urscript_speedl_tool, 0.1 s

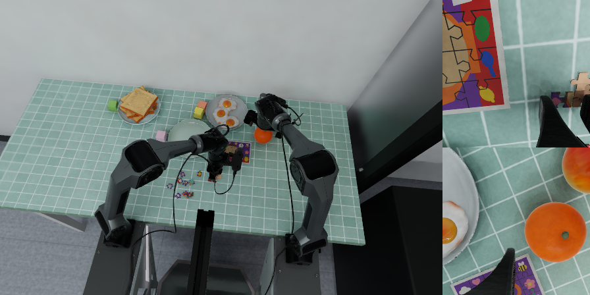R 180 878 543, 12 97 22, 88 0 -48, 99. L -2 960 409, 0 100 0, -20 0 -98, 28. Camera 979, 2 89 46, 100 -2 0

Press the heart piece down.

speedl(in_tool([0.000, 0.000, 0.000, 0.00, 0.00, 0.00]), a=5) # right
rq_move(0) # right
speedl(in_tool([0.000, 0.000, 0.000, 0.00, 0.00, 0.00]), a=5) # left
rq_move(182) # left
